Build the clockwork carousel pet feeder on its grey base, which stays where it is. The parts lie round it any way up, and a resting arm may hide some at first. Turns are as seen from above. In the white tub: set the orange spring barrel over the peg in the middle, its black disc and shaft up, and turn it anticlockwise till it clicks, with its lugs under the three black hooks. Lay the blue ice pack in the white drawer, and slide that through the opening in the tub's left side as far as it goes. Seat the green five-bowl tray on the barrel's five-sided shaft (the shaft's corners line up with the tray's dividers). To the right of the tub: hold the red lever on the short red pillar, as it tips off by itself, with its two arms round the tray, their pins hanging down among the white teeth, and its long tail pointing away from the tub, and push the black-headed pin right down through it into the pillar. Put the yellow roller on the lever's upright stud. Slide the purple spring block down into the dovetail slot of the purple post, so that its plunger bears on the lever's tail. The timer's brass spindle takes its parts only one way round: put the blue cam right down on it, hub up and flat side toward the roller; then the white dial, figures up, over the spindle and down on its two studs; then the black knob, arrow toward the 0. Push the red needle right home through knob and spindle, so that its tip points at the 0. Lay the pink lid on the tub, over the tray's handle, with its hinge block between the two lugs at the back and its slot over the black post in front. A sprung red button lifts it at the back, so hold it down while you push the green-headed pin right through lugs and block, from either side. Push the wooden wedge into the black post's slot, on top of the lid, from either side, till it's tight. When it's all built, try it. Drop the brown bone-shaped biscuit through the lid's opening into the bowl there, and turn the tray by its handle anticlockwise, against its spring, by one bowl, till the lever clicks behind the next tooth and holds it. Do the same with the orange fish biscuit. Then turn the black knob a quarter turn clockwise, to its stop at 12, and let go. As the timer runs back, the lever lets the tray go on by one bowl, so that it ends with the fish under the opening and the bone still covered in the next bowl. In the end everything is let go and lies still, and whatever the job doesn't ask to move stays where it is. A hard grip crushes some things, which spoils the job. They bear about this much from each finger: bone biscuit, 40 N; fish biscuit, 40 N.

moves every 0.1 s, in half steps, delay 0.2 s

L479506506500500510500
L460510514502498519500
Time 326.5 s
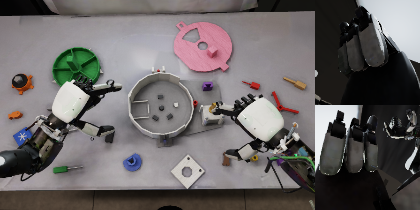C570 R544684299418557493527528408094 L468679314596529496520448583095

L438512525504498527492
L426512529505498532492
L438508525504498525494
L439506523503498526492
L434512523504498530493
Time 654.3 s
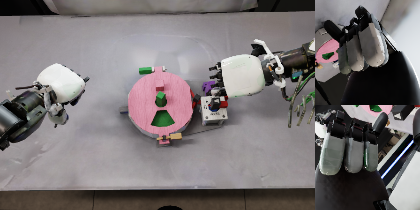C570 R546676324484597482598518504036 L440676312526593474539514591027

R492504493
R486510486
R481518479
R481520479
R486516483
R490516488
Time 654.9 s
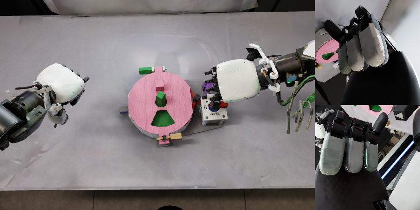C570 R542679321484597482598517505037 L440676312526593474539514591027

R492516493
R495516494
R492514493
R493510495
R495512497
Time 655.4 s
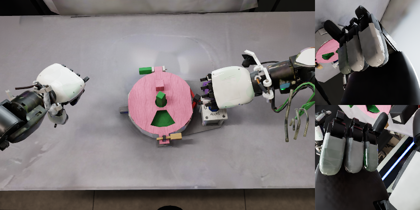C570 R541682320484597482598517504037 L440676312526593474539514591027

R495514497
R497514497
R499508498
R499504498
R497502500498500501461
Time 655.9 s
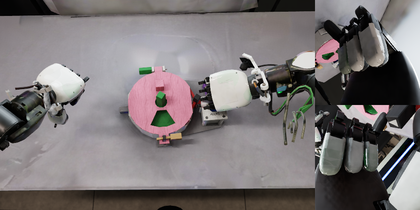C570 R540684319484597482598517505037 L440676312526593474539514591027

R497500500498500501461
R497500500500500500476
R500500500500500500484
R500500500500498500484
R500500500500500500484
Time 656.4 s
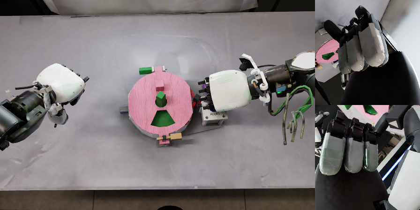C570 R540685319484597482598518504020 L440676312526593474539514591027

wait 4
R501500502500508500490
R503500500500516500490
R501498502501528502490
R501498502501534502490
R501498502500540500490
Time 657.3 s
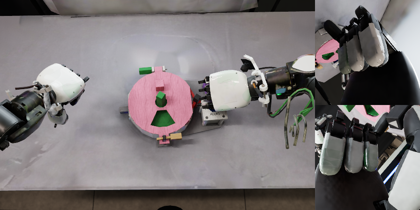C570 R540685319482597483598518495020 L440676312526593474539514591027

R501500502500540500490
R501498502500542500490
R503498503500542500490
R501498504500542500490
R501496504500542500490
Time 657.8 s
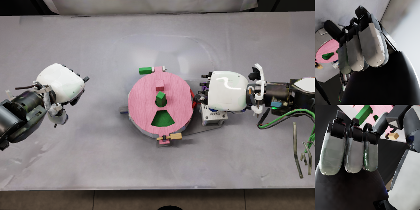C570 R540685319477597490591518464019 L440676312526593474539514591027

R500496503500542500490
R498496504500542500490
R501498502500538500490
R502498499498532501490
R499500496496528501490
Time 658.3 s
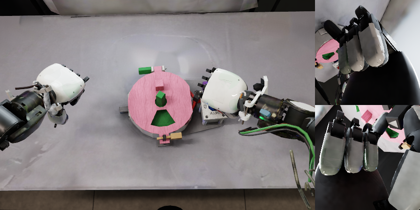C570 R540685320475597500574518435019 L440676312526593474539514591027

R499500496494526502490
R495498497497524505490
R492496496497524505490
R492496496497526505490
R490496498496528508490
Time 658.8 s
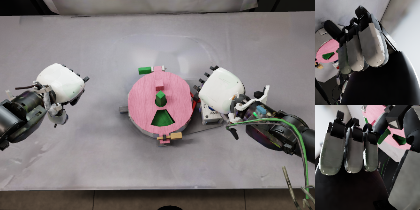C570 R540685320477597505559518421019 L440676312526593474539514591027

R492496499498532507490
R494496502499536506490
R494498499498538507490
R496500501498540504490
R497500500500542503490
